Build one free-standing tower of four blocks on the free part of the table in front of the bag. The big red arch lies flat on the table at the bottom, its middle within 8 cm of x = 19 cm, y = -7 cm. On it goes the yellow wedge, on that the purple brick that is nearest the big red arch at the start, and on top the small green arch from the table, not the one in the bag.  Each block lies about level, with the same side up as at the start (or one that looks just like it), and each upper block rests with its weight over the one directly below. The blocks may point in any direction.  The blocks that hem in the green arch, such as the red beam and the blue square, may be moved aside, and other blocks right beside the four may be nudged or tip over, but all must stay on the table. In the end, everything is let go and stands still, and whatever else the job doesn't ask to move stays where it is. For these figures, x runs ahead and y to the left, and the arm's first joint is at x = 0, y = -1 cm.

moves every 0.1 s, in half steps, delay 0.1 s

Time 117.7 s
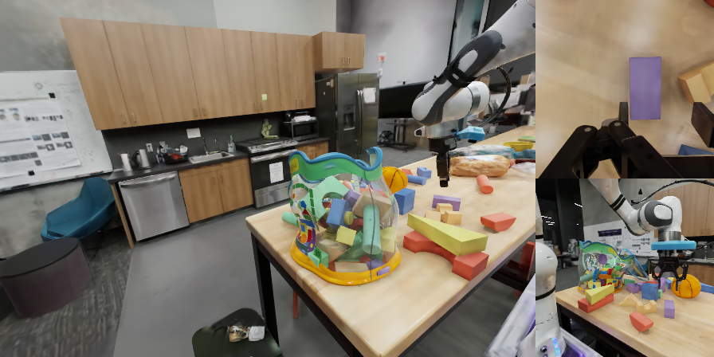C518 R649578427514598489435501424060e629460326

R516508513
R516502511
R515500509
R512498508
R512498508
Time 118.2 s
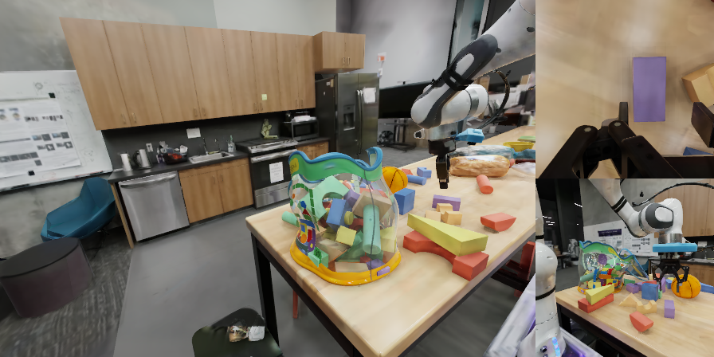C518 R650579427514598488435500424060e628461328

R511498506
R509500505
R503500503
hold
hold
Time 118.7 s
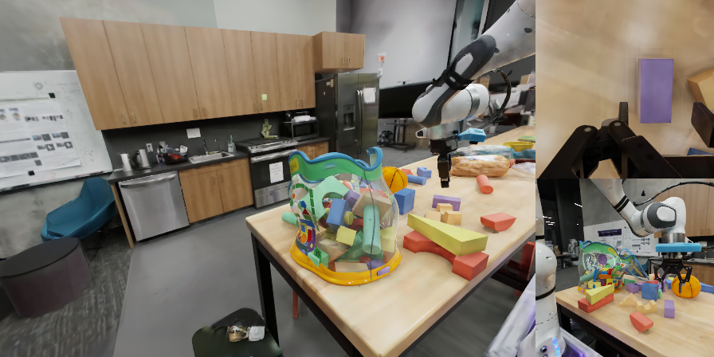C518 R652579428513598489436500423060e628461329

hold
R498498496
R498498496
R498498496
R498498496
R498498496
R498498496
R498498496
R498498496
R498498496
R498498496
R498498496
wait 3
R494524501
R490546502
R489564505502498499500
R491562508
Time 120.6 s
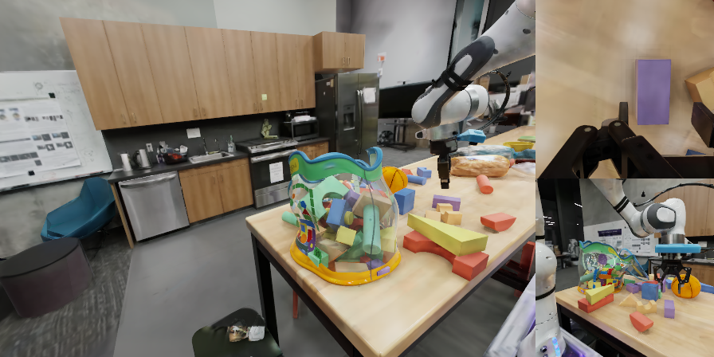C518 R651581427513598488436499423060e628461331

R494562511
R497554512
R498548512
R500544511
R499540509
